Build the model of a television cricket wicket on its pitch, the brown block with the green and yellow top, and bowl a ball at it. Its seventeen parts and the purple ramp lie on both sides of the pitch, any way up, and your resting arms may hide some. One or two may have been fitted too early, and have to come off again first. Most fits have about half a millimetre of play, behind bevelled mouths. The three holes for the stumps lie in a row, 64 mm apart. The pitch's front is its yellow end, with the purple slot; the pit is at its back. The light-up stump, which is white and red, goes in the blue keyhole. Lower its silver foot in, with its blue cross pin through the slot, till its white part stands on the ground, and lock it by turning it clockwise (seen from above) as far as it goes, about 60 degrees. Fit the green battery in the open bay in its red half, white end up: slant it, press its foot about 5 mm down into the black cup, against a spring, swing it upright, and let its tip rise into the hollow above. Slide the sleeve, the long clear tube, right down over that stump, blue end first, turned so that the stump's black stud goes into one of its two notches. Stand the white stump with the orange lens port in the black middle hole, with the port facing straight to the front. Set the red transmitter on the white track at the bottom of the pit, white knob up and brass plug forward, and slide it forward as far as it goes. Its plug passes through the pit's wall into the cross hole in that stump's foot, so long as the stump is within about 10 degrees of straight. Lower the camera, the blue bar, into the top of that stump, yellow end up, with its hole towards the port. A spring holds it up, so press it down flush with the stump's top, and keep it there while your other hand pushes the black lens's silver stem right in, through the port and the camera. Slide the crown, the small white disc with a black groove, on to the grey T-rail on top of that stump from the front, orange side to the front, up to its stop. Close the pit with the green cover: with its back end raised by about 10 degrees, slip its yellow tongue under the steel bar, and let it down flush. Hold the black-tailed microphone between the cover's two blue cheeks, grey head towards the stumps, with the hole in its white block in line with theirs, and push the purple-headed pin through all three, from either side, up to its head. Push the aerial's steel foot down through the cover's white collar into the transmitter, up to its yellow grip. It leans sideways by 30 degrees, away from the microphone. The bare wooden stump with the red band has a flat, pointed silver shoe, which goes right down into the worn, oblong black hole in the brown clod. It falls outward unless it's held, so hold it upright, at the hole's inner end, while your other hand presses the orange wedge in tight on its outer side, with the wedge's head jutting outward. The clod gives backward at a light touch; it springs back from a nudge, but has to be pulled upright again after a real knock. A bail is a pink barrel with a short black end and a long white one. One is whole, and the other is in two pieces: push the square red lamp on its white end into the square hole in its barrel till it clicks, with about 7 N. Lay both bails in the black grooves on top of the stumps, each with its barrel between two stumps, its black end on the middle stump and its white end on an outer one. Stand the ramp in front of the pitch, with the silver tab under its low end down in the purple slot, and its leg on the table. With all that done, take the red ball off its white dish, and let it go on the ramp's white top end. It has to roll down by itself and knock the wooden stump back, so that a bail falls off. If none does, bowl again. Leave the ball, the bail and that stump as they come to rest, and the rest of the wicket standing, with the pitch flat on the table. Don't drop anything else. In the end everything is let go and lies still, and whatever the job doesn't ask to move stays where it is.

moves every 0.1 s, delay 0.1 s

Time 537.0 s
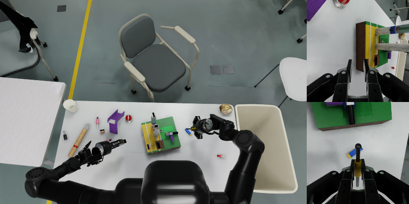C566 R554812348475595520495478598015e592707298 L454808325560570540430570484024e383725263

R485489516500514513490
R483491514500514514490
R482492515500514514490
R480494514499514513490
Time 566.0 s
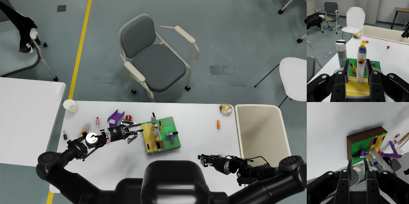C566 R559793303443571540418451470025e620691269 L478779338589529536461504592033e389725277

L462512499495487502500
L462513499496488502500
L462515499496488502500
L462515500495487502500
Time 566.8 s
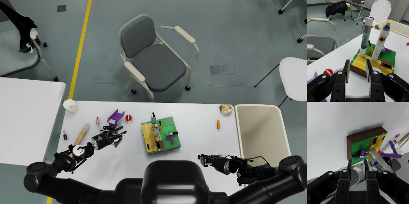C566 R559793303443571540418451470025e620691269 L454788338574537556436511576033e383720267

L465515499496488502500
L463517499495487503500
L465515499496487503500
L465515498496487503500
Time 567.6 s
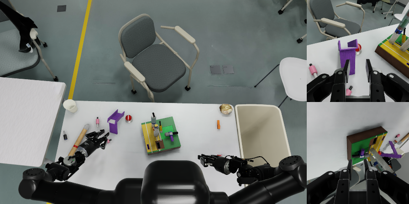C566 R559793303443571540418451470025e620691269 L427800337549548573414513549033e381718261

L470511498497490502500
L463515497496488503500
L476510498497492502500
L476510498498492502500
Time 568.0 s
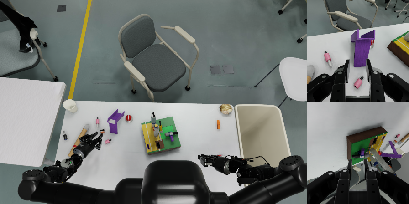C566 R559793303443571540418451470025e620691269 L417805336538553576408513537033e381718260

L469512497497490502500
L464515496496489502500
L477510498497493501500
L478511497498493501500
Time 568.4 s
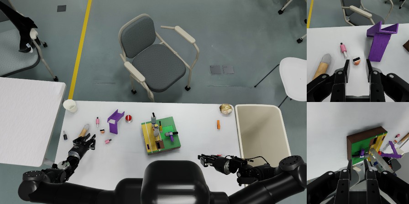C566 R559793303443571540418451470025e620691269 L405809336526557578404512524033e381718259

L472512497497491501500
L466515496496489502500
L478509498498493502500
L479509498498493501500
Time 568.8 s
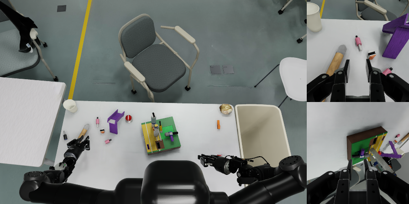C566 R559793303443571540418451470025e620691269 L394814334516561578401510512033e381720259

L471512498498491501500
L466514497497490502500
L479510498498494501500
L480509499498493501500
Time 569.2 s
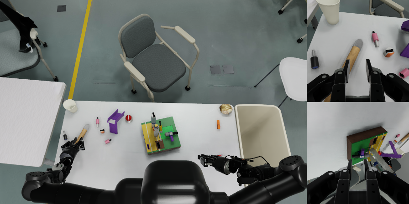C566 R559793303443571540418451470025e620691269 L382819333505564577400508499033e382722259

L472512498497490501500
L466514498497489502500
L479509499499493501500
L482509499498493501500
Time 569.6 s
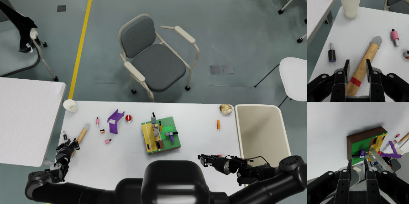C566 R559793303443571540418451470025e620691269 L371824332493567574401506486033e383726260

L478511500497492501500
L477510501498492502500
L483508502499493501500
L491504502500496500500
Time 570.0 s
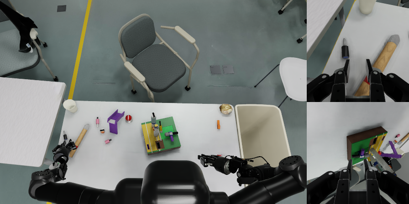C566 R559793303443571540418451470025e620691269 L363828331484569571403503476033e384729260

L492503504500496501500
L492504504499495501500
L493504505499495500500
L494503505500496500500
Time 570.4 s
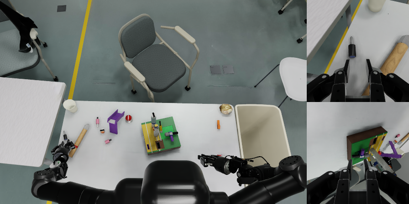C566 R559793303443571540418451470025e620691269 L359831331479571568405501469033e385731262

L494502505500497501500
L495502504500497501500
L495501504500496500500
L495502504500496500500
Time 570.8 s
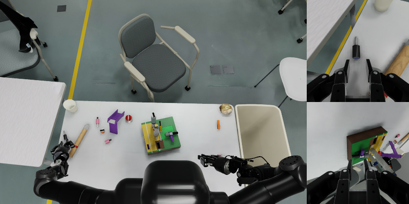C566 R559793303443571540418451470025e620691269 L357832332475571566406500465033e386733262

L497500505
L499499504
L499499503
L499498503
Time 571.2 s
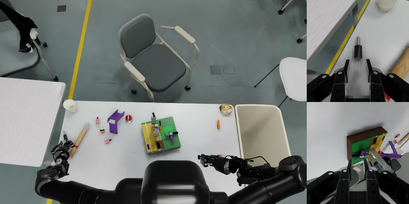C566 R559793303443571540418451470025e620691269 L355833332473571565407499463033e386734263

L501498503
L500498503
L500498503
L499498503
